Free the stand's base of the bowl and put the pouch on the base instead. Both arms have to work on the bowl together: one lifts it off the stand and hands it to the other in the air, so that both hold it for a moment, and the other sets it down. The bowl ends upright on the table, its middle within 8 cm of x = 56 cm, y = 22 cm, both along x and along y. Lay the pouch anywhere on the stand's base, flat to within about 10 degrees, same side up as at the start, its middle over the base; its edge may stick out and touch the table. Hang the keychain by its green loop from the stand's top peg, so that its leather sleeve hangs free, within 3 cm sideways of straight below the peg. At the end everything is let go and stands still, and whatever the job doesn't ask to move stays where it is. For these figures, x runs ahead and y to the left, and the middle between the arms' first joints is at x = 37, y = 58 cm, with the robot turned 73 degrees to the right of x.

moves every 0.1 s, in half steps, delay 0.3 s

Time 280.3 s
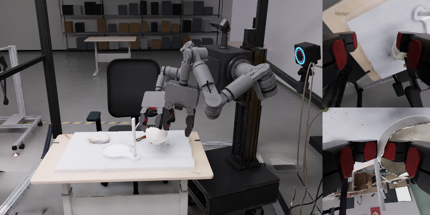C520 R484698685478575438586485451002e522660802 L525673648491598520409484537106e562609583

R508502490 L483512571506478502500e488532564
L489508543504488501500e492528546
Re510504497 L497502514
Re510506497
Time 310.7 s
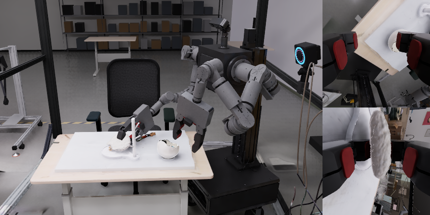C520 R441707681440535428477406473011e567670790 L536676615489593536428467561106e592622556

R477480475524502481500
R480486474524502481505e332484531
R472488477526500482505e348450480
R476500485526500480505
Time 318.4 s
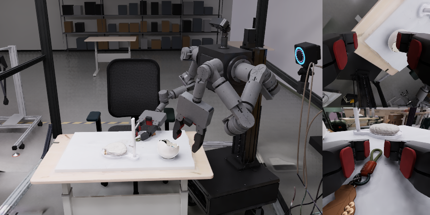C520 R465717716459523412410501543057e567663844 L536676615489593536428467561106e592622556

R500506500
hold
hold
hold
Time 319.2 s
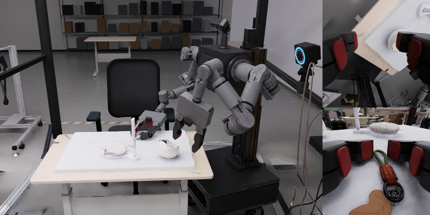C520 R466718716459524412410500543007e566664844 L536676615489593536428467561106e592622556

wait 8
R500498500
R500496500
R500490500
R500486500
R500478500
R499472502
R499470502
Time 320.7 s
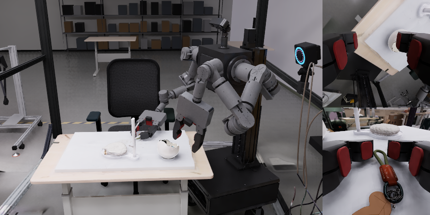C520 R466716715459524412410500543007e566663845 L536676615489593536428467561106e592622556

R499468502
R500482500
R499496502
hold
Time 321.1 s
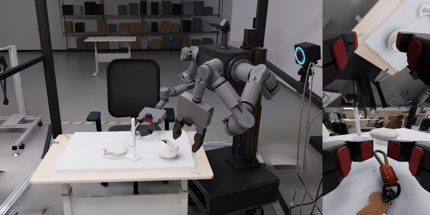C520 R466710715459524412410501543007e566662848 L536676615489593536428467561106e592622556

hold
hold
hold
hold
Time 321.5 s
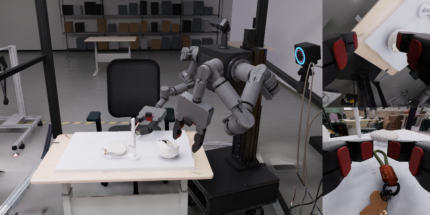C520 R466709715459524412409500543007e566661849 L536676615489593536428467561106e592622556

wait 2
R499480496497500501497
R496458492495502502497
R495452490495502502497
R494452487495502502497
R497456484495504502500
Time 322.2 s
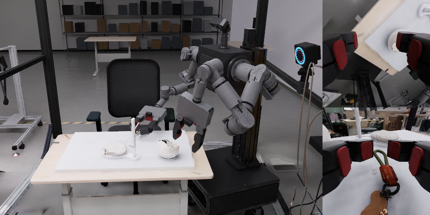C520 R466706715459523412410500543007e566661849 L536676615489593536428467561106e592622556

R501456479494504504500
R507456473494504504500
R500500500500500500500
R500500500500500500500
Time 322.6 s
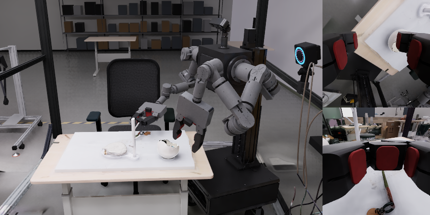C520 R464696713456518412411500545001e567660850 L536676615489593536428467561106e592622556

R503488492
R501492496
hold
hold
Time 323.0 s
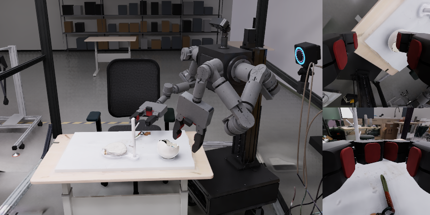C520 R465693711455517412411499546001e568661849 L536676615489593536428467561106e592622556

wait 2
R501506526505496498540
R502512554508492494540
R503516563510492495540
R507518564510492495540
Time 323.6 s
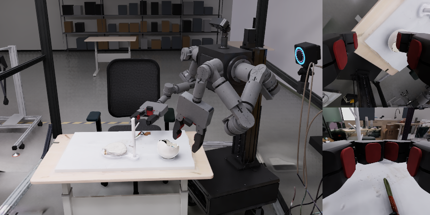C520 R466693710456517412411500545002e568660850 L536676615489593536428467561106e592622556

R506520555510492497540
R505522546508494496532
R504526542505496498540
R506528536505496498510
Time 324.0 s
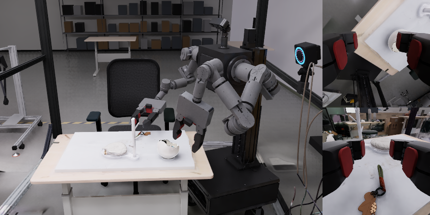C520 R467696723461524411408500540073e565654859 L536676615489593536428467561106e592622556

R509530535505496498500
R507530534505496498500
R504516518
R502504505
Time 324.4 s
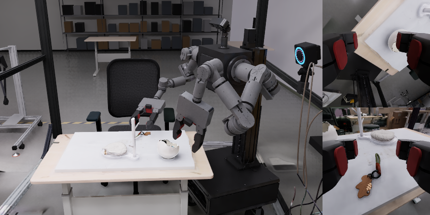C520 R468702732465529411407500537106e564651862 L536676615489593536428467561106e592622556

hold
hold
hold
R491508482
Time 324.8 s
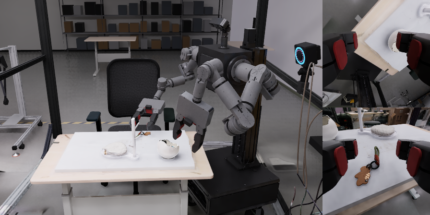C520 R468705736466532411407500536106e564650863 L536676615489593536428467561106e592622556

R486518463
R484520456
R481522457
R482520462
R486520463
R492518476
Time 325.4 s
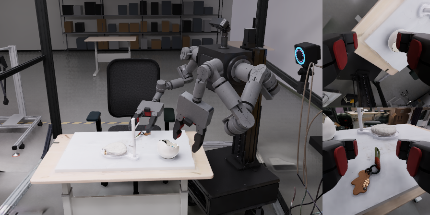C520 R466708729467531411406500535106e561654858 L536676615489593536428467561106e592622556

R494518487
R497518490
R496518492
R499514496
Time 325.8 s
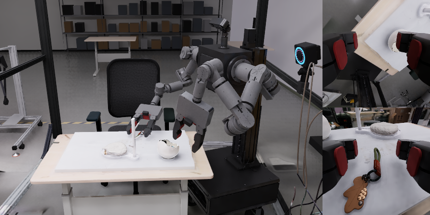C520 R463713723466531411406500535106e558659852 L536676615489593536428467561106e592622556

R501510498
R501508498
R500508500
R500504500
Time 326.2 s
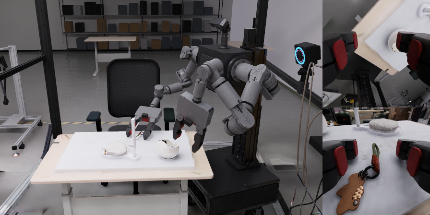C520 R462716722466532411407500536106e558660850 L536676615489593536428467561106e592622556

hold
hold
hold
R501502503499500502464
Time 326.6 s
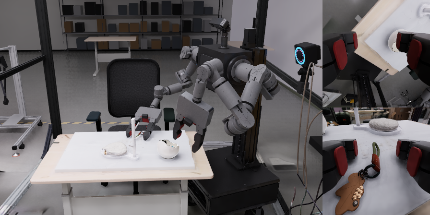C520 R462717721466531411407500536106e558660849 L536676615489593536428467561106e592622556

R503502503499500502464
R505502504498500499486
R502502505500500500476
R499502502500502500483
R499502502500502500494
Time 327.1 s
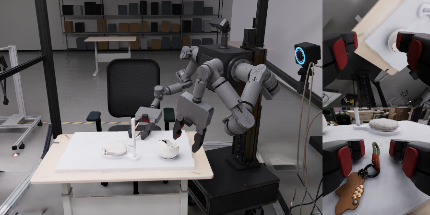C520 R462717722466531411407500536063e558661849 L536676615489593536428467561106e592622556

R499502502500500500506
R499500502500500500486
hold
hold
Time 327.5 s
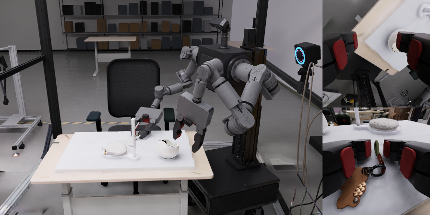C520 R463718722466531411407500536031e559661849 L536676615489593536428467561106e592622556

hold
R501500498500500500505
R500500500500500500507
R500500500500500500507
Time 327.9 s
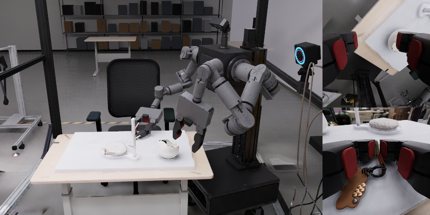C520 R463718722466531411407500536013e559661849 L536676615489593536428467561106e592622556

R500500500500500500516
R500500500500500500516
R500500500500500500516
R500500500500500500507
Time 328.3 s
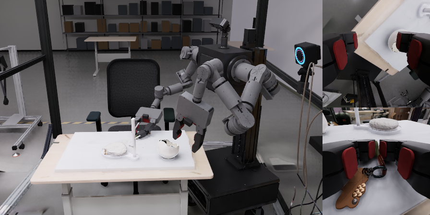C520 R463718722466531411407500536014e559661849 L536676615489593536428467561106e592622556

R500500500500500500505
R500500500500500500507
hold
hold
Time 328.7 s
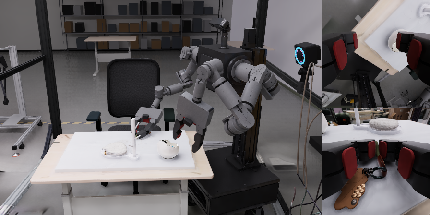C520 R463718722466531411407500536013e559661849 L536676615489593536428467561106e592622556

R500500500500500500507
R500500500500500500507
R500500500500500500507
R500500500500500500496
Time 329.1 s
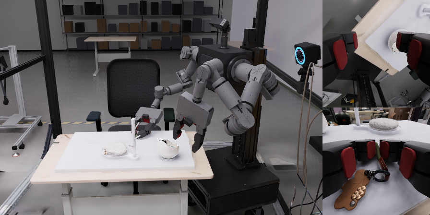C520 R463718722466531411407500536006e559661849 L536676615489593536428467561106e592622556

hold
hold
hold
hold
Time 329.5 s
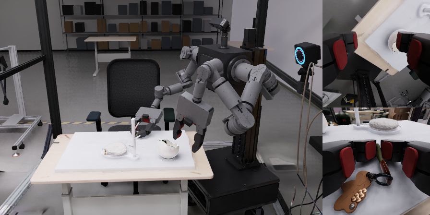C520 R463718722466531411407500536002e559661849 L536676615489593536428467561106e592622556

hold
hold
hold
hold
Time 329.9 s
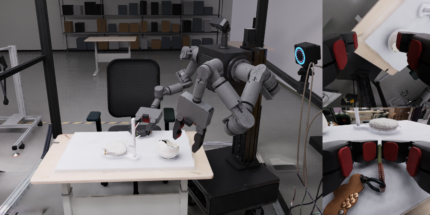C520 R463718722466531411407500536002e559661849 L536676615489593536428467561106e592622556

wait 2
R500500500500500500522
R499498502500500500522
R501500509500500500521
R504500512500500500495
R506498524
R511500536500500500506
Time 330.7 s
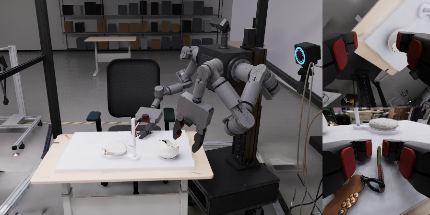C520 R463718722466531411407500536026e559660850 L536676615489593536428467561106e592622556

R513500541500500500513
R514500543500500500507
R514502539500500500507
R512498532
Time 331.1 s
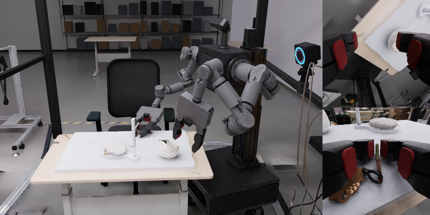C520 R465718728466531411407500536025e561659852 L536676615489593536428467561106e592622556

R508498520
R505500510
R501500503500500500479
R500500500500500500481
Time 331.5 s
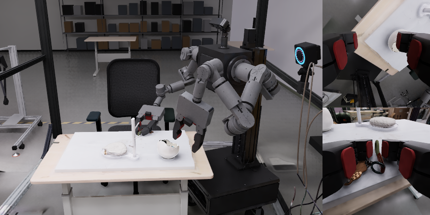C520 R467718735466530411407500536025e564656856 L536676615489593536428467561106e592622556

hold
hold
hold
hold
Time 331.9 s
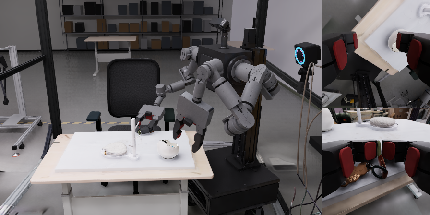C520 R468718736466530411407500536002e565656856 L536676615489593536428467561106e592622556

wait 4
R500494500
R501488498
R497480497
R496476494499500497499
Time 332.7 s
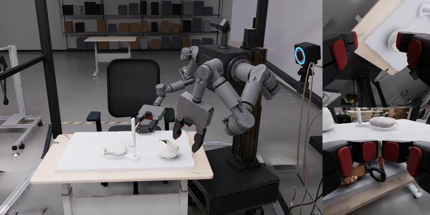C520 R468718736466531411407500536002e565656856 L536676615489593536428467561106e592622556

R494468492495498496499
R495462490495498496499
R496458488495500496499
R496458488495500496499
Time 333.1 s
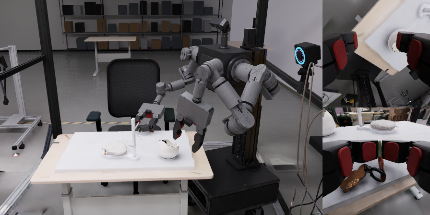C520 R468713735467530411407502536002e564654858 L536676615489593536428467561106e592622556

R493458489495500496499
R493460489495500496499
R493460489493500495499
R495458490493500495499
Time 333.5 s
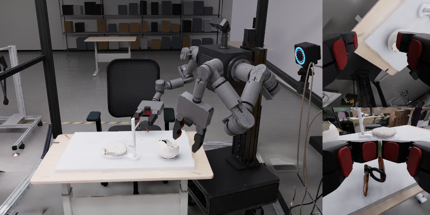C520 R467704732468527409406506535002e562653859 L536676615489593536428467561106e592622556

R496476494
R499492497
hold
hold
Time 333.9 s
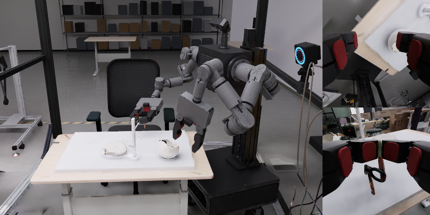C520 R466696730469524408407510534002e560652860 L536676615489593536428467561106e592622556

hold
R506486477493496491499
R515470452485494484499
R519462441480492480499
R520466443480492480499
R520464443481494481499
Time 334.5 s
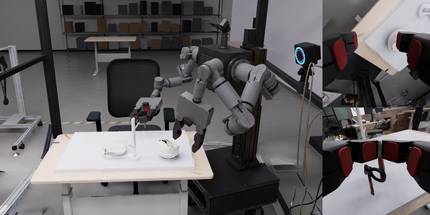C520 R466694727471523407407515533002e559653859 L536676615489593536428467561106e592622556

R519462441480494478499
R519464441480492478499
R518464443480492480499
R518464445481494481499
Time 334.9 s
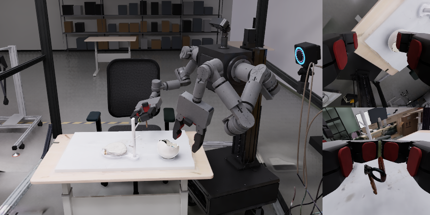C520 R470687715478513403409533525002e554658852 L536676615489593536428467561106e592622556

R519462441480492480499
R521462442480492480499
R521462442480492480499
R517464440481494481499
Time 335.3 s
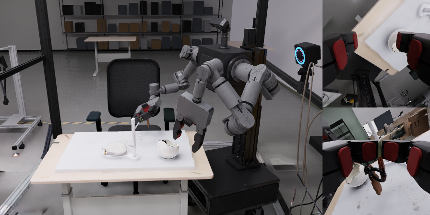C520 R474680703484502401414550514002e551663843 L536676615489593536428467561106e592622556

R514468441483494481499
R510476448486494485499
R504482459491494490499
R501486460493496491499
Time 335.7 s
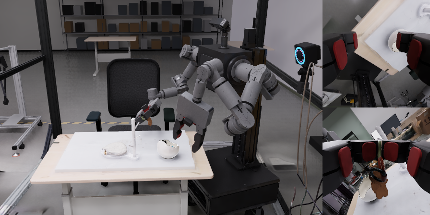C520 R478673691489490401422563502002e548667833 L536676615489593536428467561106e592622556

R501488462493496491499
R497490461494496494499
R497490461496496494499
R495494460496496494499
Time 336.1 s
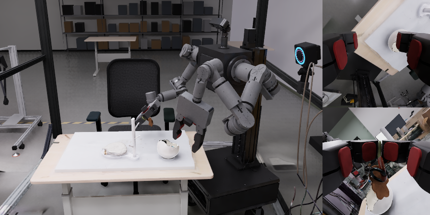C520 R479670682491484402428569495002e545668824 L536676615489593536428467561106e592622556

R493496459496496494499
R498496476
R500496494
hold
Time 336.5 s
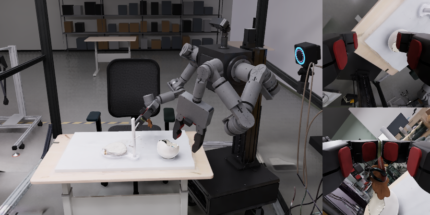C520 R477668674493480402432572491002e541668816 L536676615489593536428467561106e592622556

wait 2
R495498490
R490496481
R488498481
R490498481
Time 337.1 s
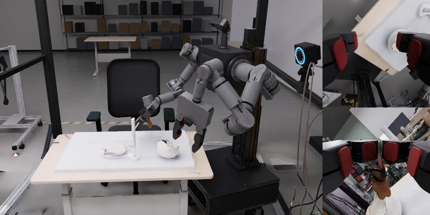C520 R477668671493480402433573489002e539668813 L536676615489593536428467561106e592622556

R490500486
R491502488
R491502490
R493502491
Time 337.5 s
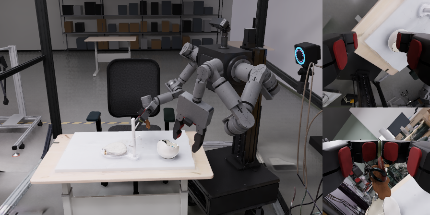C520 R475667668493480402432573489002e537667810 L536676615489593536428467561106e592622556

R496500494
hold
hold
hold
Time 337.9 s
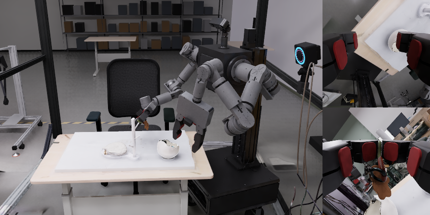C520 R473668666493480402432573489002e535667808 L536676615489593536428467561106e592622556

R499502496
R499502491
R497504490
R494506492
R494506494
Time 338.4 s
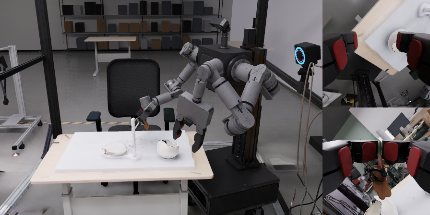C520 R473668665493479402432573489002e535667807 L536676615489593536428467561106e592622556

R494506494
R494508492
R494508492
R494508492
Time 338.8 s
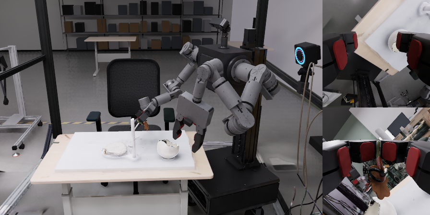C520 R472668663494479402432573489002e533666805 L536676615489593536428467561106e592622556

R494506494
R494506494
R494506494
R497502497
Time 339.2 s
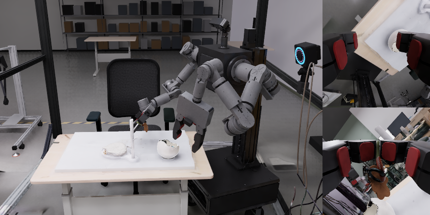C520 R471670661494479402433573488002e532665802 L536676615489593536428467561106e592622556

hold
hold
hold
R503496503
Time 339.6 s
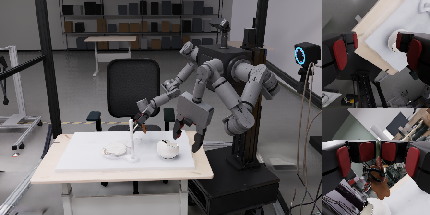C520 R469672661493480402432573490002e530664801 L536676615489593536428467561106e592622556

R506492506
R507492509
R507492511
R505492510
R504494508
